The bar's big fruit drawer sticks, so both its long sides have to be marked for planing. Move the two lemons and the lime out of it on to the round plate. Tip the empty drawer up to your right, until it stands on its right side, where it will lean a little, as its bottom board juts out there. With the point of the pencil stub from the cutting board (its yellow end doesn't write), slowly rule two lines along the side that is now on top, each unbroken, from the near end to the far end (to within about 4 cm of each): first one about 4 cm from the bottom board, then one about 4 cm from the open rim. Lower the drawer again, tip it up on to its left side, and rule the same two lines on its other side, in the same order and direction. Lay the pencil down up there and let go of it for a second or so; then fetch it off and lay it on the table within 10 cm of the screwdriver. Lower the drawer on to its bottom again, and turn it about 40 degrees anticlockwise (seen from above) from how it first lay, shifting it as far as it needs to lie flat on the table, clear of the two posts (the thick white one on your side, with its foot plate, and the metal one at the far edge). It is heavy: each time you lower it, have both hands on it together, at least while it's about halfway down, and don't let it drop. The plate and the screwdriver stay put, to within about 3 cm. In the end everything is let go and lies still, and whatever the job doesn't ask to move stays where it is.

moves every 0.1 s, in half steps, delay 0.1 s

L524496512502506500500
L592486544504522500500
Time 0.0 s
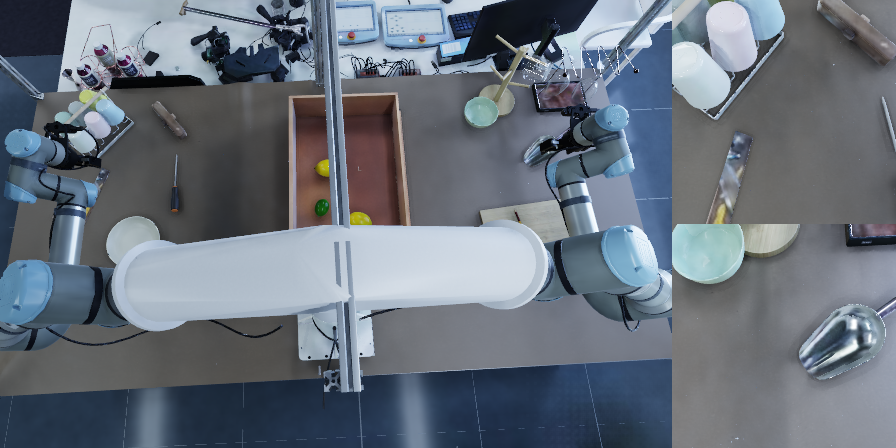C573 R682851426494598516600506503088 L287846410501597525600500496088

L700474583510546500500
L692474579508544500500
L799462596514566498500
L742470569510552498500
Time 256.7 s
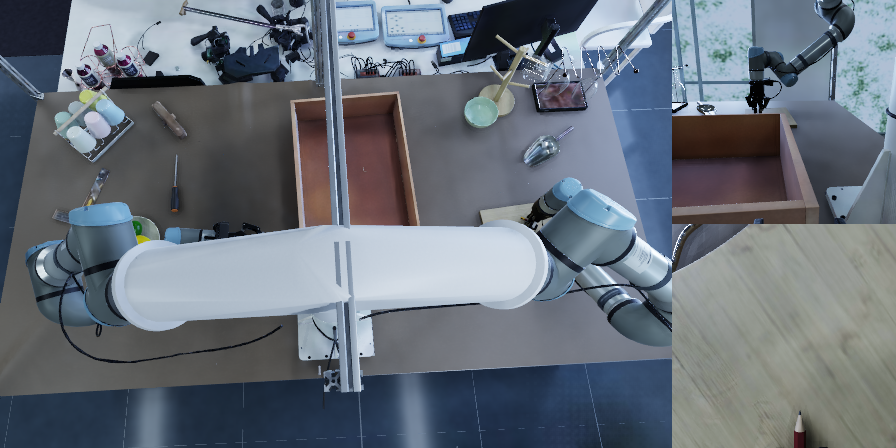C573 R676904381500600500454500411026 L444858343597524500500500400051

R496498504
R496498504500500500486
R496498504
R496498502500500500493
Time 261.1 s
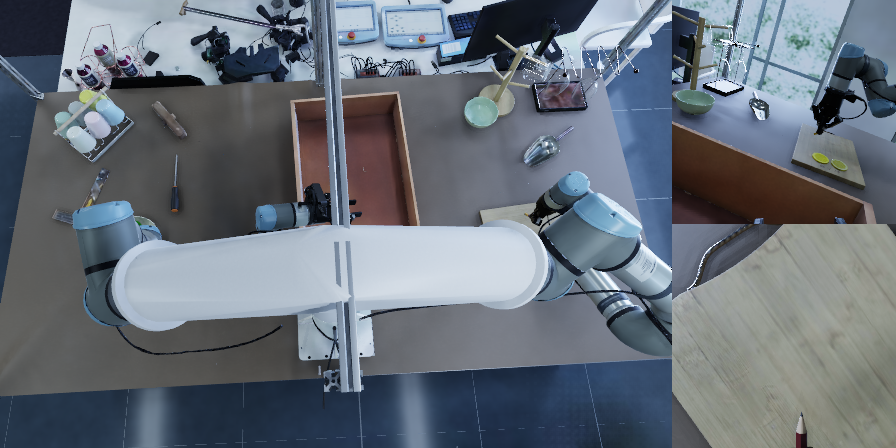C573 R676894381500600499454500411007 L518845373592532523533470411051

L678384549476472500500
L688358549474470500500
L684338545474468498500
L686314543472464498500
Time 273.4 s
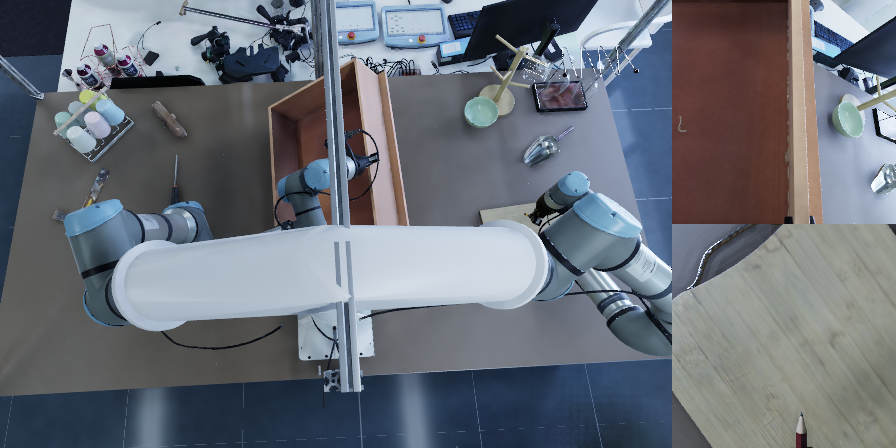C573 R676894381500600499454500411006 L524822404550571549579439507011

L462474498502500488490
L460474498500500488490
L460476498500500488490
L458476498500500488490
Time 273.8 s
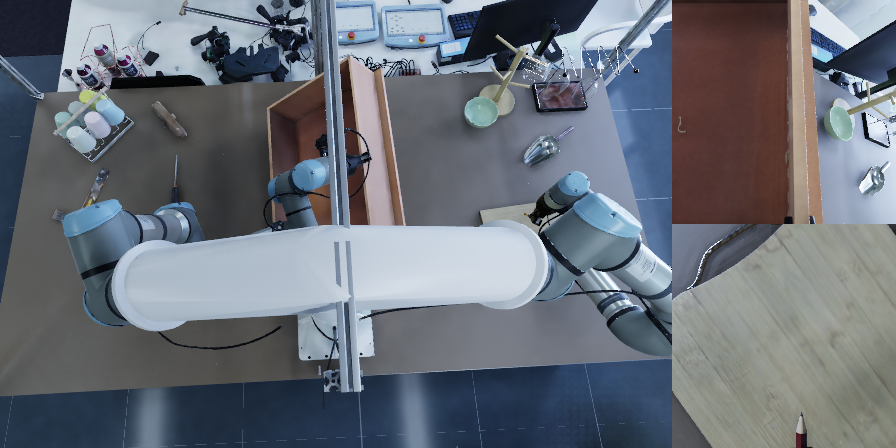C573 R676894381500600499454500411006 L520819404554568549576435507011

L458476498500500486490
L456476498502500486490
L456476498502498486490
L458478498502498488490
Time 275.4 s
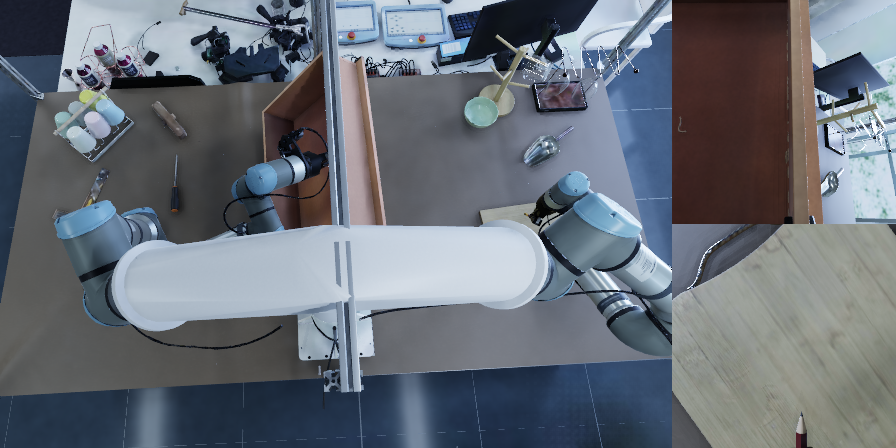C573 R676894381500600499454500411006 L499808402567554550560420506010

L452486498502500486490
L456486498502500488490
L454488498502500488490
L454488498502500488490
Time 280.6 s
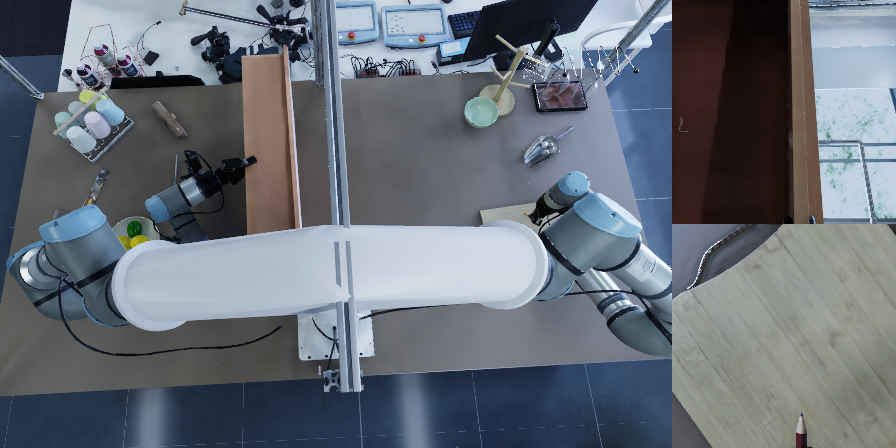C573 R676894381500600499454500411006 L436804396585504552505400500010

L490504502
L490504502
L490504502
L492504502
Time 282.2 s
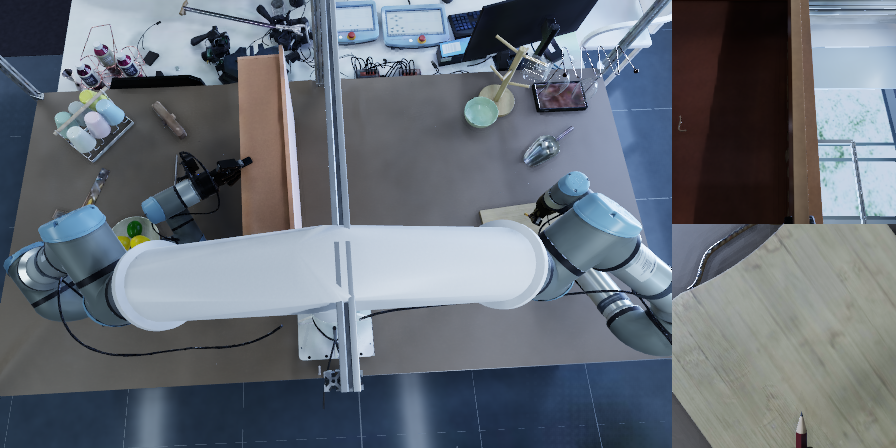C573 R676894381500600499454500411006 L433805396586501551501400500010

hold
L500502502500498500538
L500502502500498500538
L500502502500498500538
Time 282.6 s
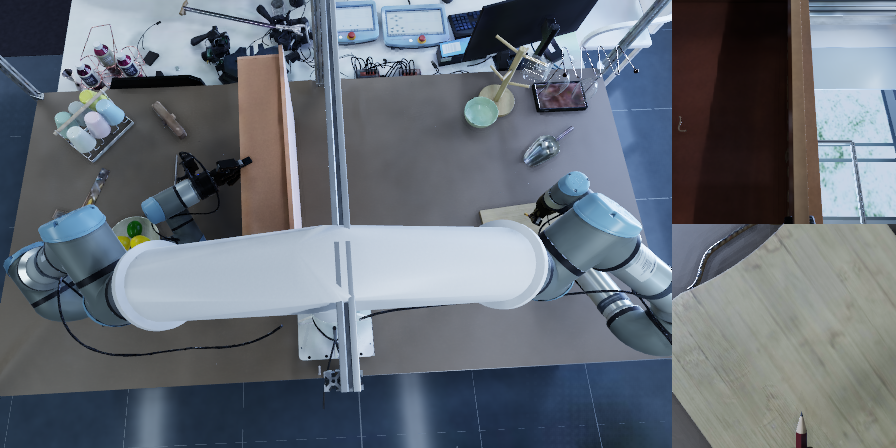C573 R676894381500600499454500411006 L432805396586501552501400500010

L500502500500500500538
L502504498500500502527
L502504496498502502513
L502504498
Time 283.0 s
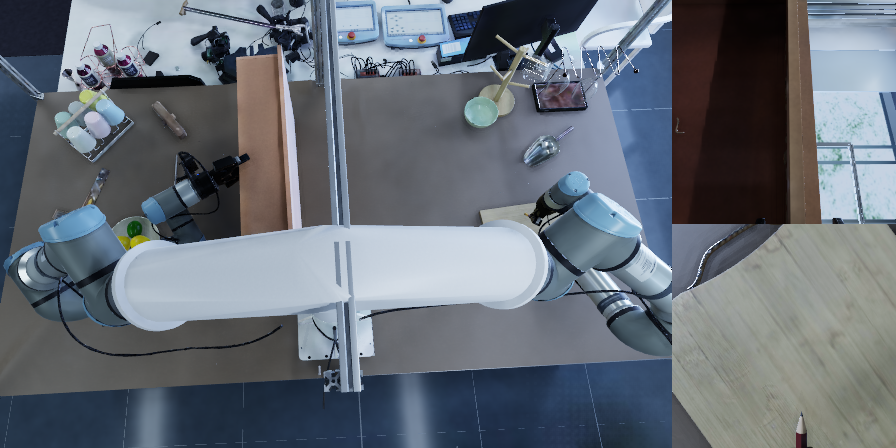C573 R676894381500600499454500411006 L432805396585501552501400500049

L502504498
hold
hold
hold
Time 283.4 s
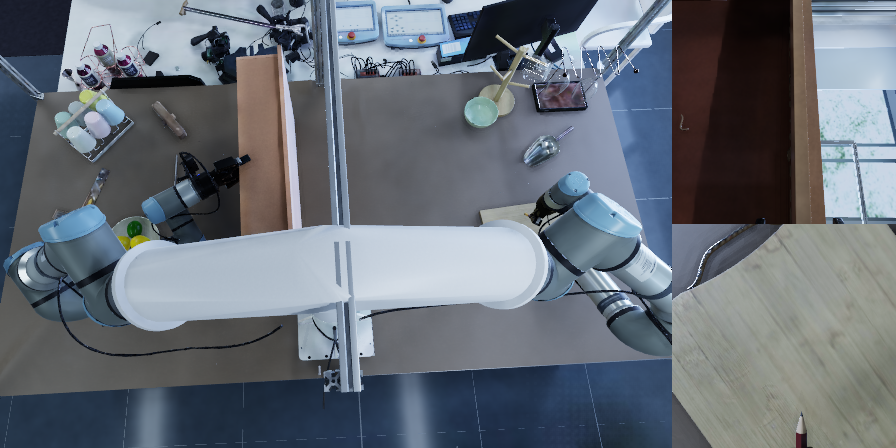C573 R676894381500600499454500411006 L433805396586502552502400501049

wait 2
L492498496
L484498492
L478498488
L476498486
L476498484
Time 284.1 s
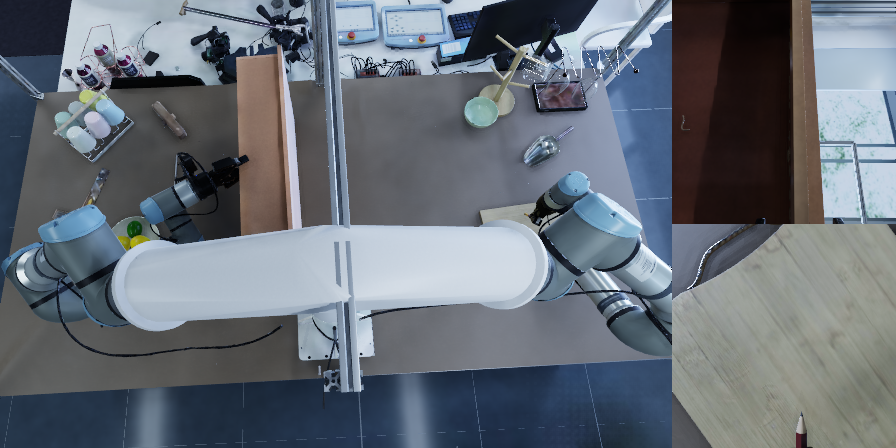C573 R676894381500600499454500411006 L431805395585502552502400501049

L478500486
L480500488
L482500488
L484500490
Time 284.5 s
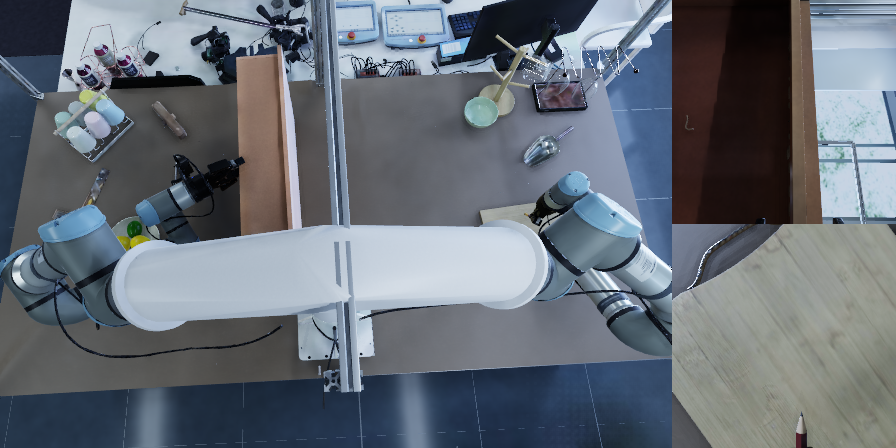C573 R676894381500600499454500411006 L428805394585502552502400501049

L486500490
L486500490
L488500490
L488500492
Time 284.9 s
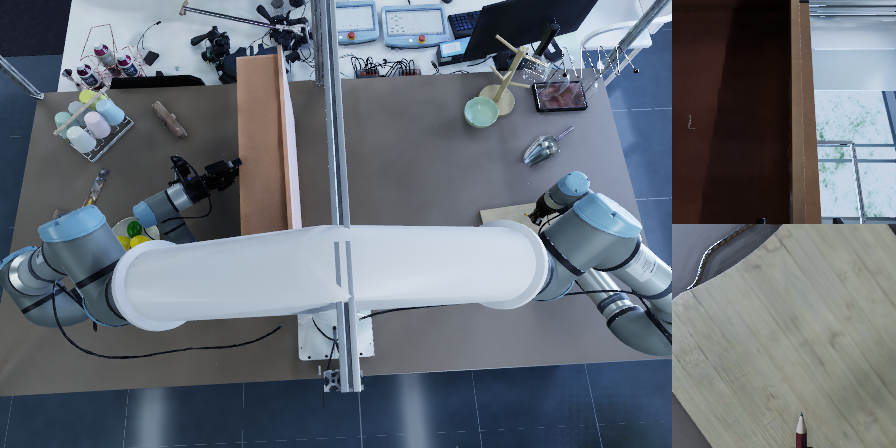C573 R676894381500600499454500411006 L426805392585502552502400501048

L490500492
L490500492
L490500494
L492500494
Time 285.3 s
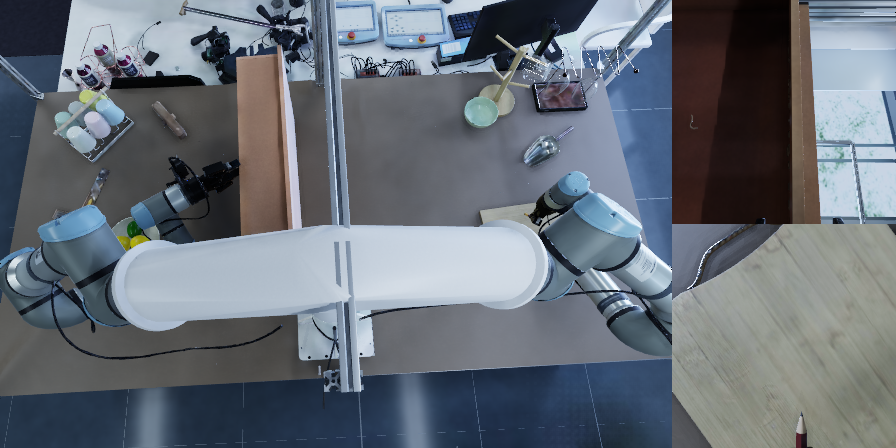C573 R676894381500600499454500411006 L425805392585502552502400501048

L492500494
L492500494
L492500494
L492500494
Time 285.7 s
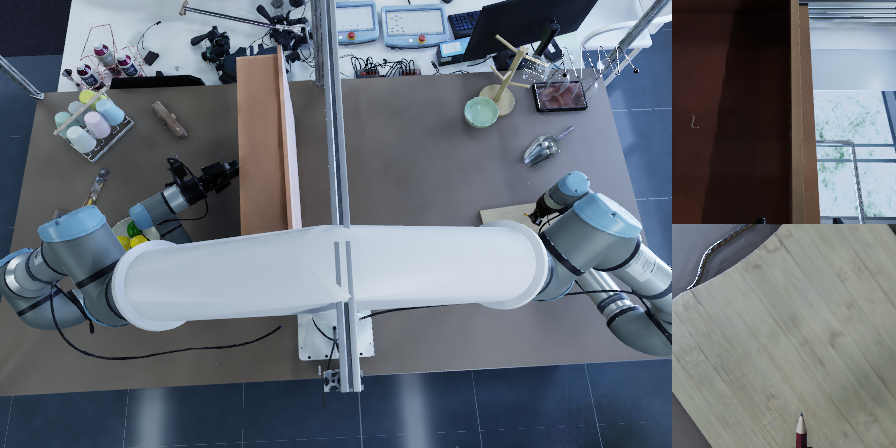C573 R676894381500600499454500411006 L424805391585502552502400501048

L494500494
L494500494
L494500494
L494500494
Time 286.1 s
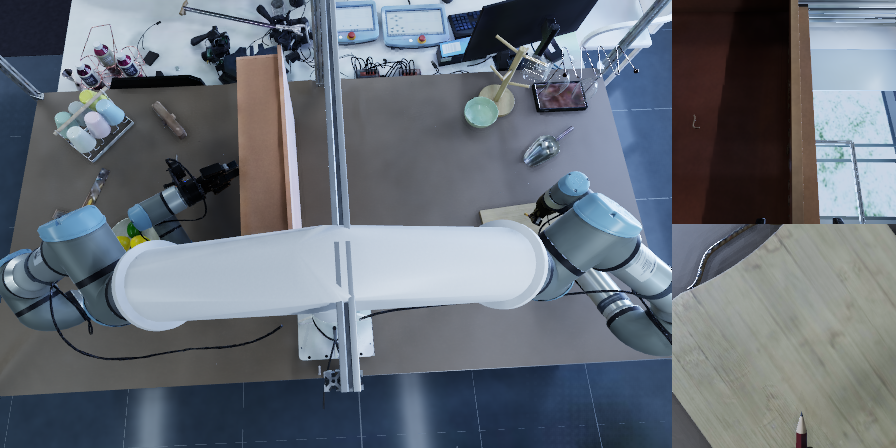C573 R676894381500600499454500411006 L423805390585502552502400501048

L494500496
L496500496
hold
hold
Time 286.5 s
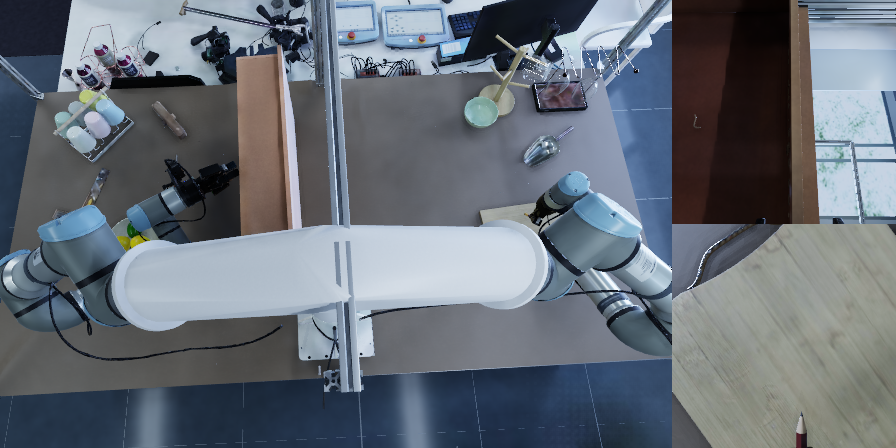C573 R676894381500600499454500411006 L423805390585502552502400501048

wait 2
R486498514
R448492552504498502494
R387478607506494502494
R317456665510492502494
R337460643510492502494
R285434671512490502494
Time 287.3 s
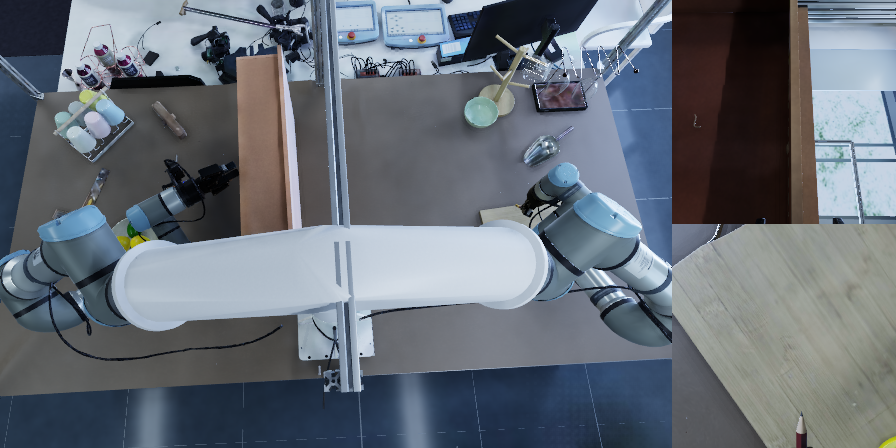C573 R665892392500600502455501410006 L422805390585502552501400501048

R333446625508492502494
R281416647512490502494
R329432609508494502494
R277398627512492502494
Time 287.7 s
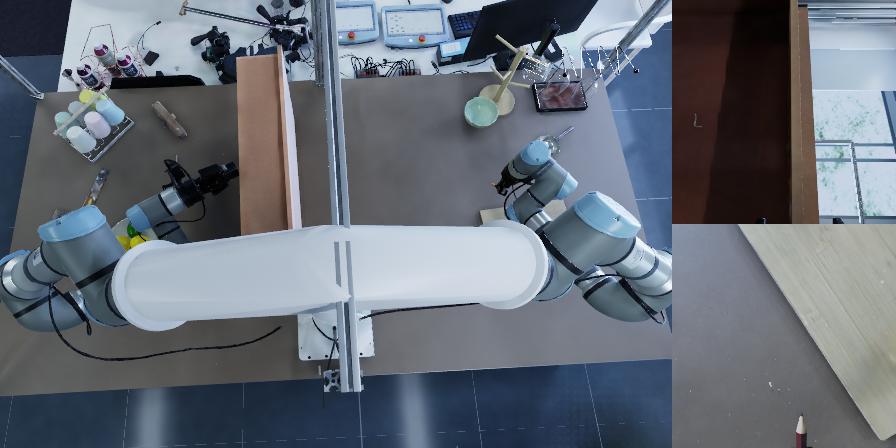C573 R642885410499600506459505409006 L423805390586502552502400501048

R327418593508494502494
R283386601512492502494
R334410573508494502494
R302382575510492502494
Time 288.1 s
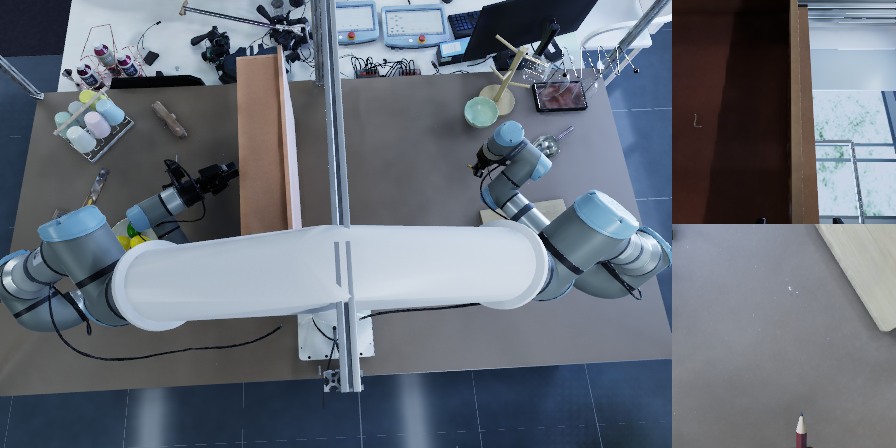C573 R616872425497599511462509408006 L423805390586502552502400501048

R294366567512492502494
R334390549510492502494
R344390539510492502494
R380414525506494502494
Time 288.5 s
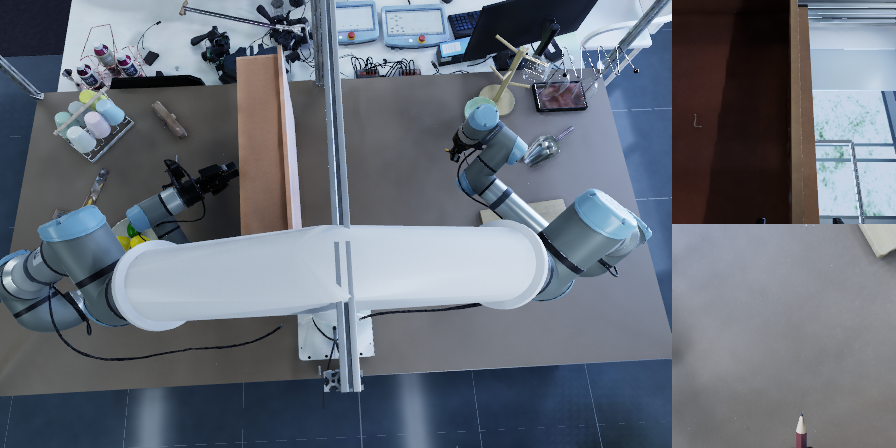C573 R596860431496599514464512407006 L423805390586502552502400501048

R416438516
R446462508
R470478504
R484490500
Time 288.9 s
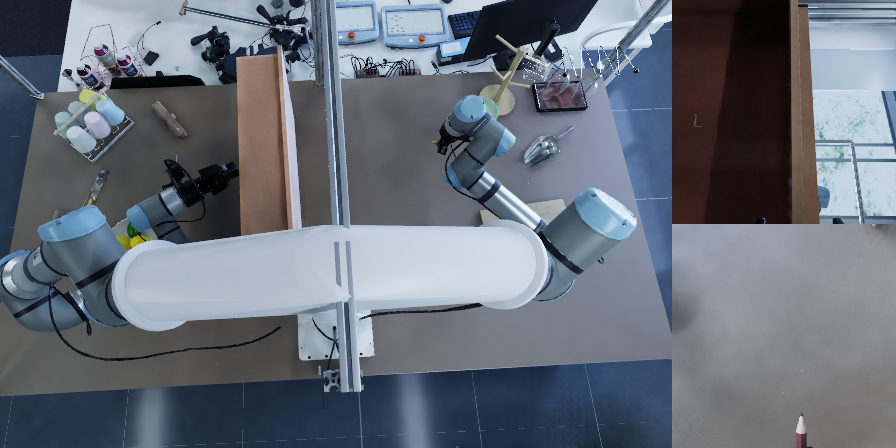C573 R585852434495599516466514407006 L423805390586502552502400501048

R492496500
R494498500
R496498500
hold
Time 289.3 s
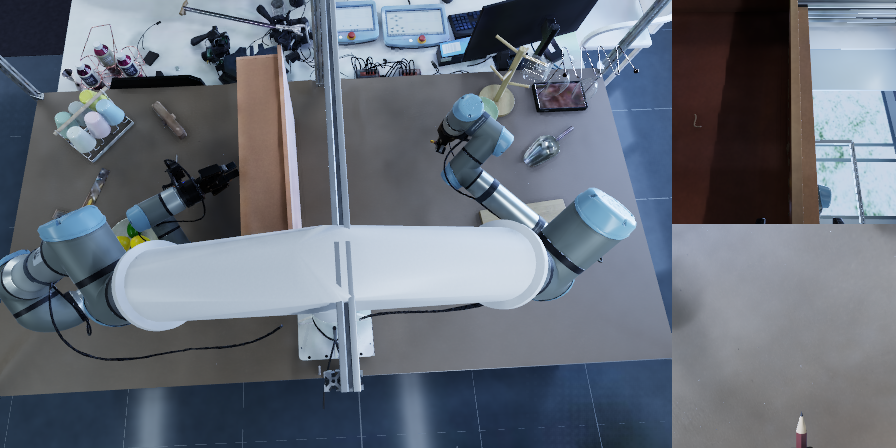C573 R584851434495599516466514407006 L423805390586502552502400501048

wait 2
R492500500
R470496506500496498494
R432486510498492498494
R386476515496488496494
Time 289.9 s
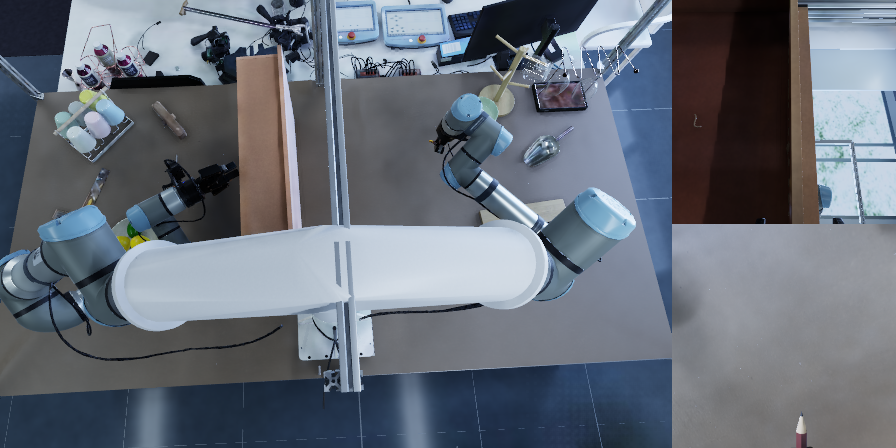C573 R581850434495599516467514407006 L423805390586502552502400501048

R338460515494482494494
R290442509492476494494
R250422497492472494494
R298434493494478494494
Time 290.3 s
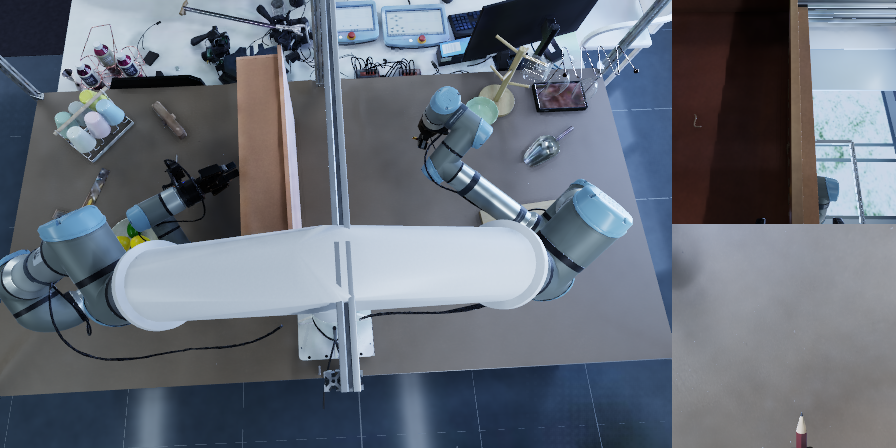C573 R564846436496599514474512404006 L423805390586502552502400501048

R278416477492474494494
R260394457492472494494
R308412459492478494494
R284386439492474494494
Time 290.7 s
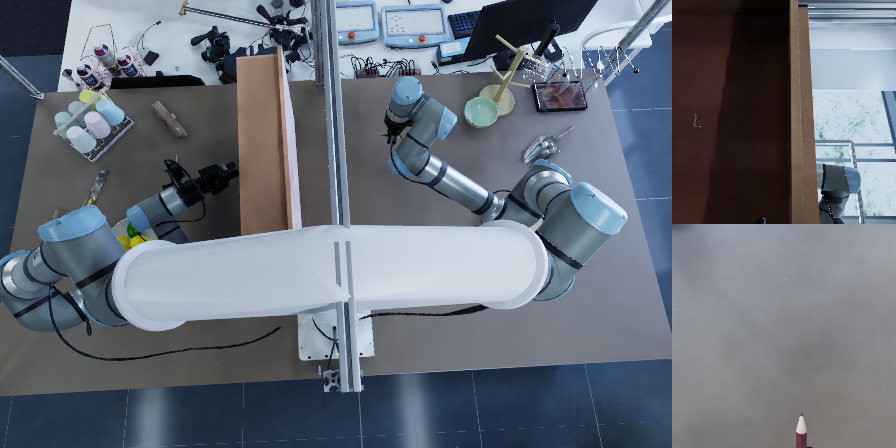C573 R537836434497599511484510402006 L423805390586502552502400501048

R272362415492472494494
R318386427494476496494
R307360403492474496494
R307342383492472496494
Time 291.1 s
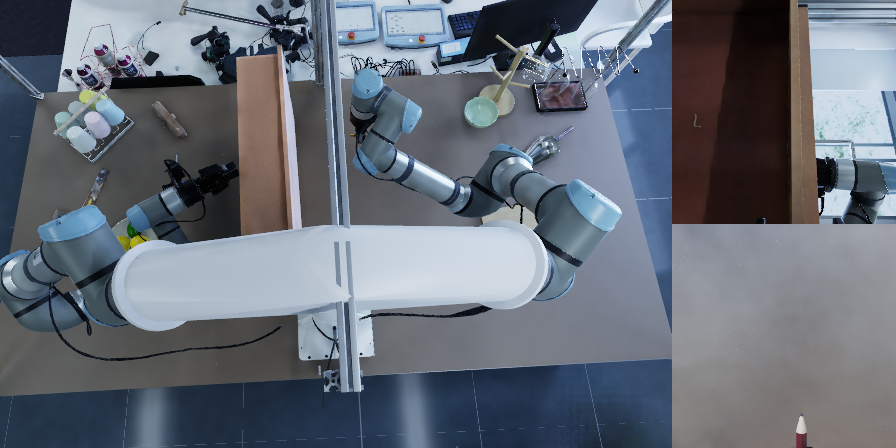C573 R509820424499600507497507400006 L423805390586502552502400501048

R351372403492478496494
R349352385492476496494
R361344375492476496494
R369334365492474496494
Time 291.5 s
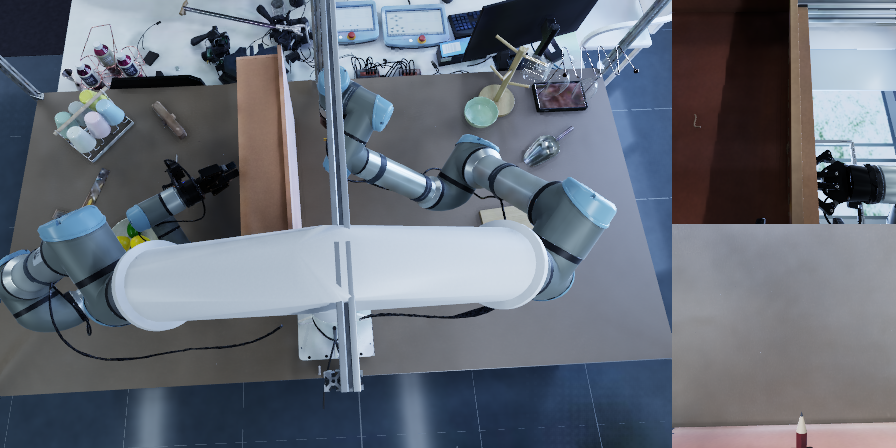C573 R491805413500600504506504400006 L423805390586502552502400501048

R385336367492476496494
R409356382494478496494
R436390410496484498494
R460428440498490498494
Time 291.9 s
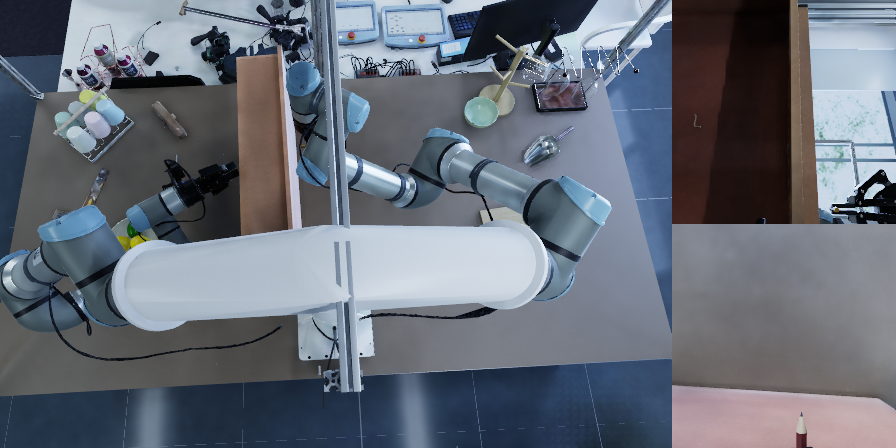C573 R477786398501600501516501401006 L423805390586502552502400501048

R478458466
R488478482
R494490492
R498496496
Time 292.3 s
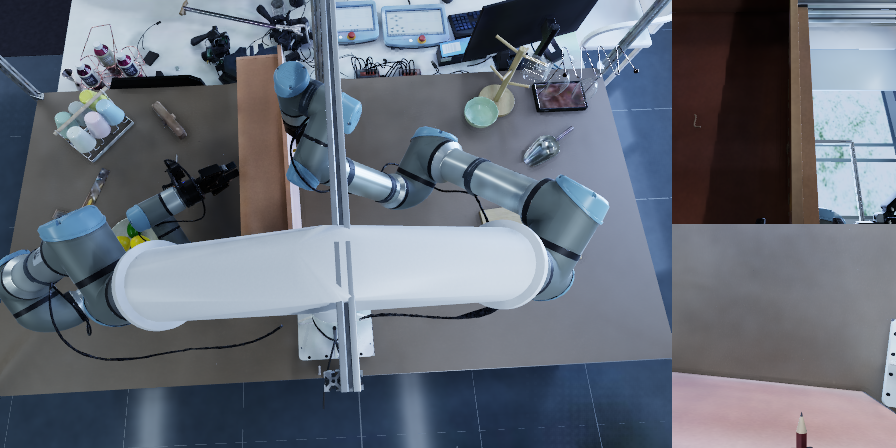C573 R473779392501600500519500402006 L423805390586502552502400501048

hold
hold
R484506504
R440522512500494500494
R382542515500490502494
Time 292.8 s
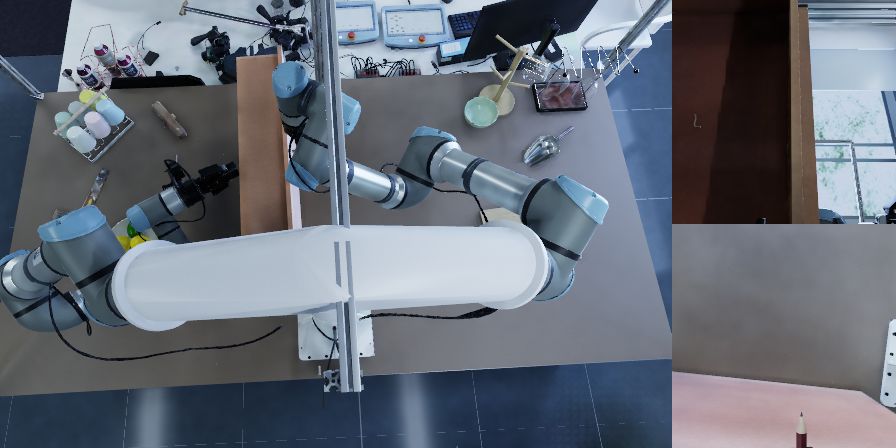C573 R472779392502600500520500402006 L423805390586502552502400501048

R330564517500484502494
R298582515500482502494
R298588507500482502494
R332578501500484502494
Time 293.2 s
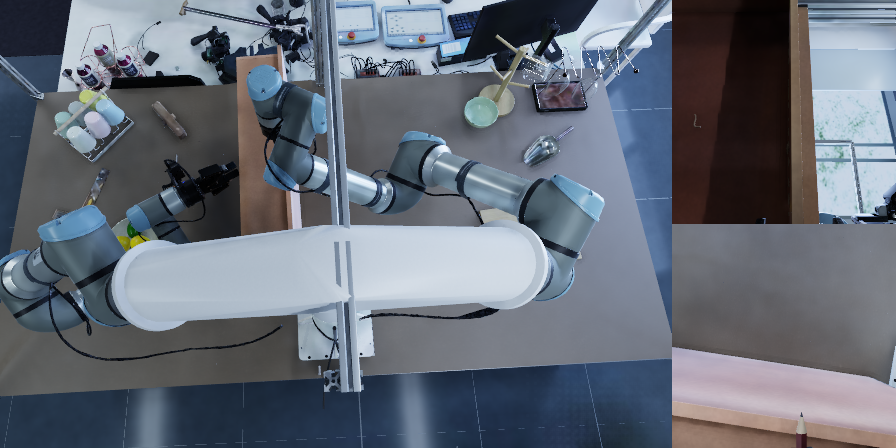C573 R455785394501600500525500403006 L423805390586502552502400501048

R384558499500490502494
R430536498500494502494
R464520500
R482510500
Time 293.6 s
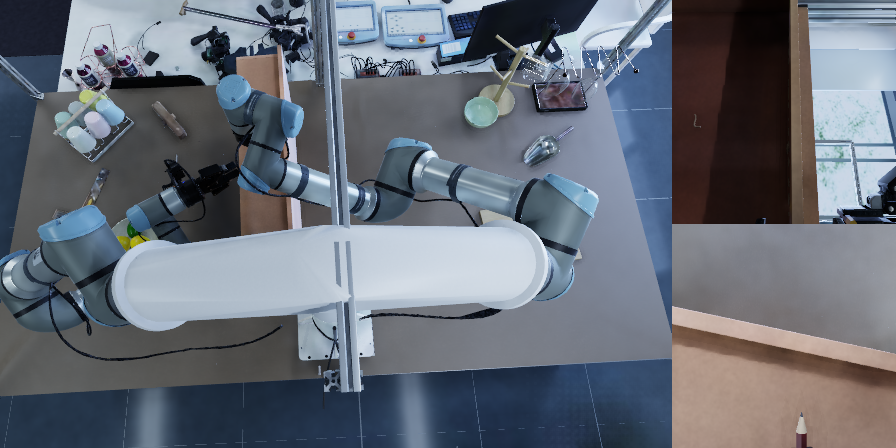C573 R439793394501600500530500405006 L423805390586502552502400501048

R492504500
R496502500
hold
hold
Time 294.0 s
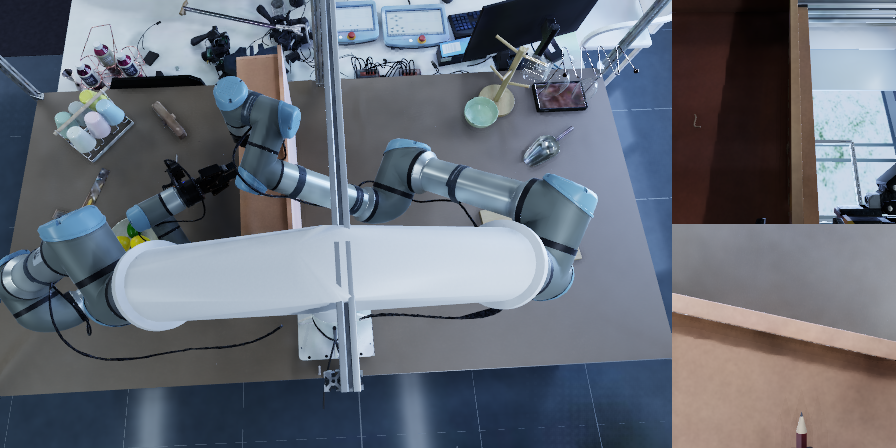C573 R437794393500600500530500405006 L423805390586502552502400501048

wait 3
R502512500
R504524500
R504536500
R506542500
R506544500
R506544500
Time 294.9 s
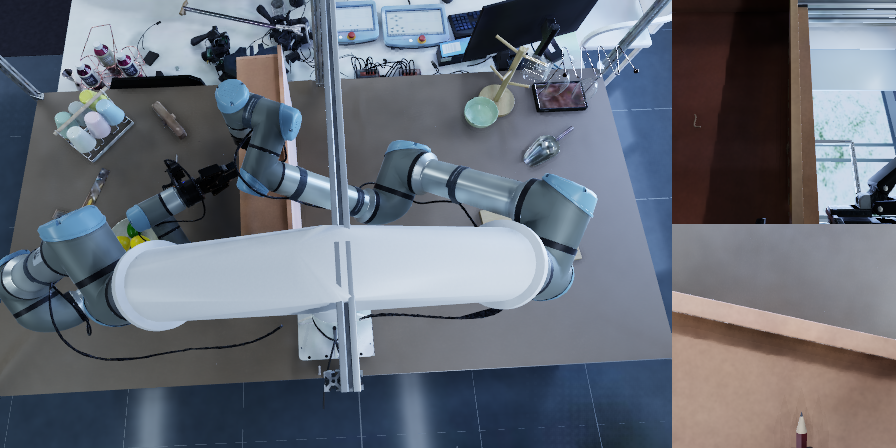C573 R437797393500600500530500405006 L423805390586502552502400501048

R504538500
R504532500
R502526500
R502524502
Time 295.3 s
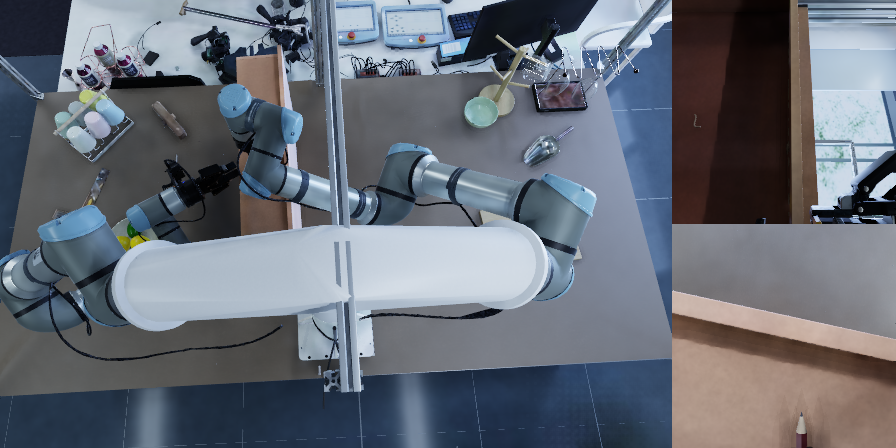C573 R437801393500600500530500405006 L423805390586502552502400501048

R502518502500500500524
R502514502500500500524
R502510500498500500524
R502506500498500500524
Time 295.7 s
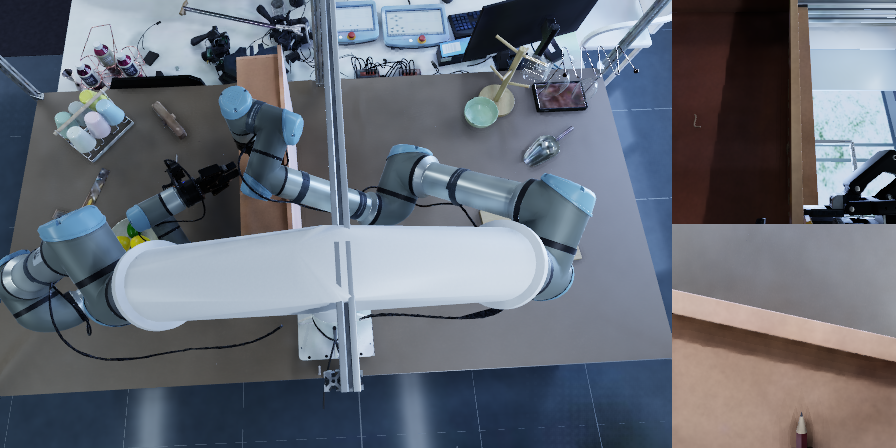C573 R437802393500600500530500405011 L423805390586502552502400501048

R502506500498500500514
R502504502
R502504502
R502502504
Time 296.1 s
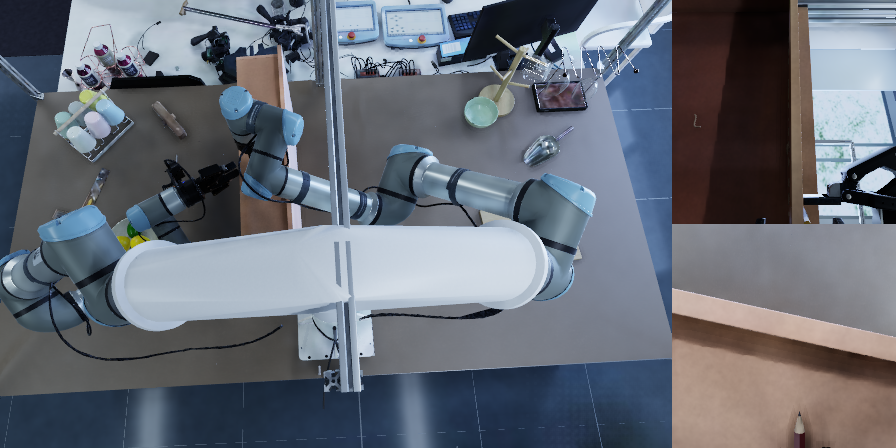C573 R437803393500600499530499405030 L423805390586502552502400501048

hold
hold
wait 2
R502488500502500498518
R502476500502500498518
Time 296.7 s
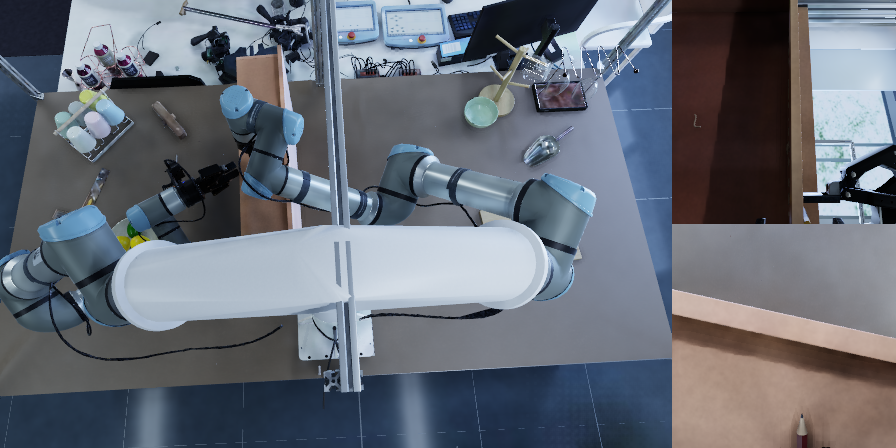C573 R437803393500600499530499405030 L423805390586502552502400501048

R502464500502500498518
R498462498500500500518
R496454496500500502506
R496452496
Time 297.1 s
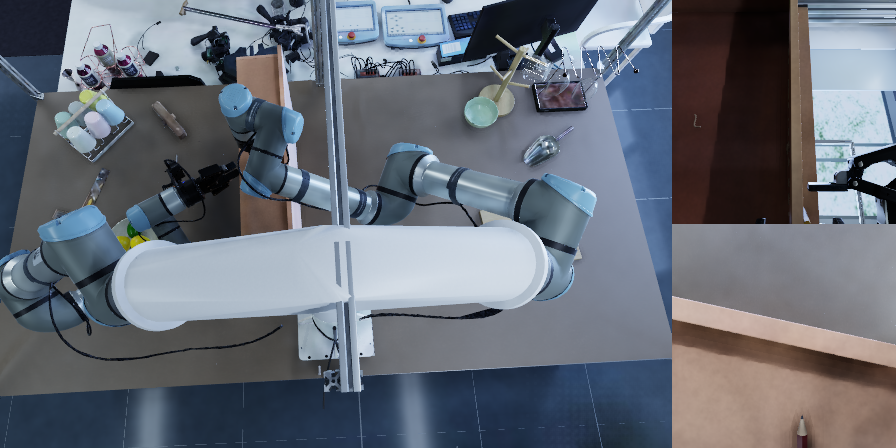C573 R438801394501600500530500405048 L423805390586502552502400501048

R496448496
R496444496
R496442496
R496442496
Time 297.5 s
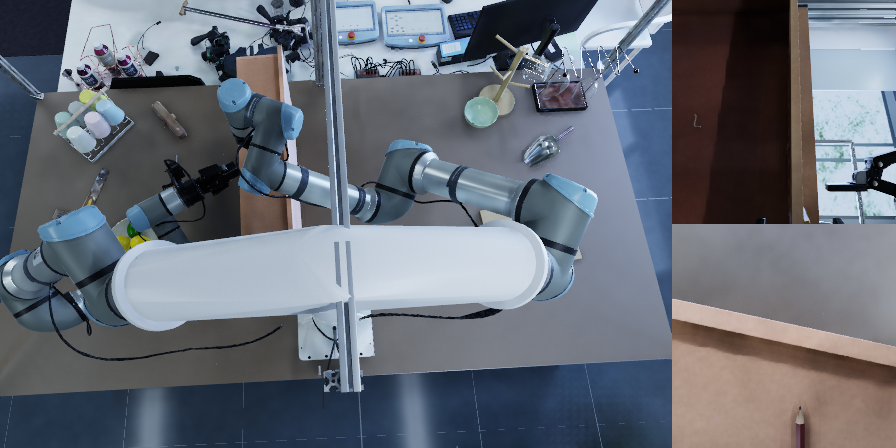C573 R438796394500600499530499405048 L423805390586502552502400501048

R496452496
R496450496
R496450496
R496446496
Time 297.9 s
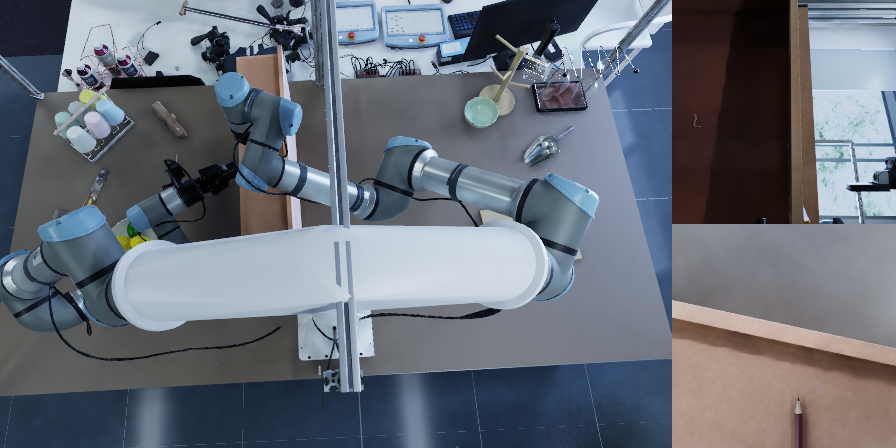C573 R438791394500600499530499405048 L423805390586502552502400501048

R496454496
R496464496
R496476496
R496482496
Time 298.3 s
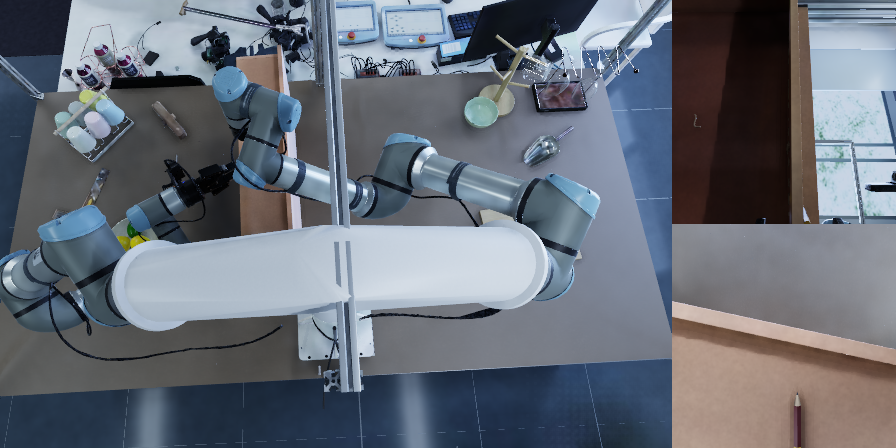C573 R438786394500600499530499405048 L423805390586502552502400501048

R496488496
R496490496
R498494498
hold
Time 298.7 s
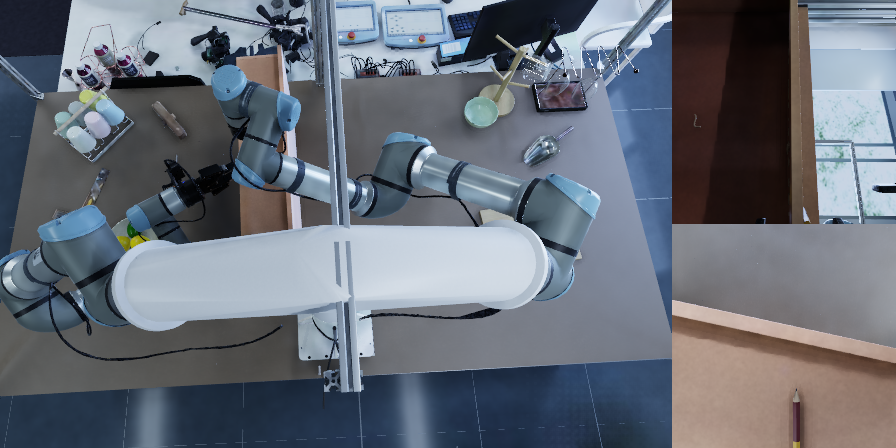C573 R438784393500600500530500405048 L423805390586502552502400501048

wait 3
R512500502
R540492508
R586484516500500498500
R640476525
